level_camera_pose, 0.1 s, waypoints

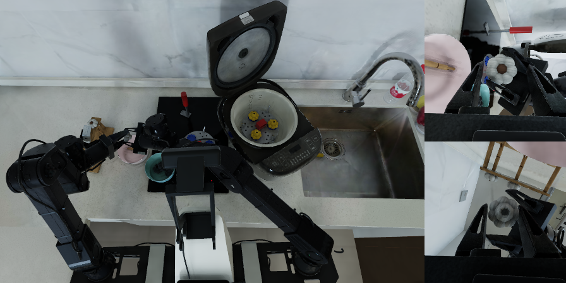R -311 772 345, -90 32 29, -17 34 -92, 39. L -317 769 344, 68 28 68, 30 -95 9, 55. Camera 1116, -1 92 39, 100 1 0
R422693336410532529483534408039 L421692336568528568530405509055

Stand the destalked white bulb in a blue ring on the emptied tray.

R422693336410532529483535408000 L420692336567529568531405509055
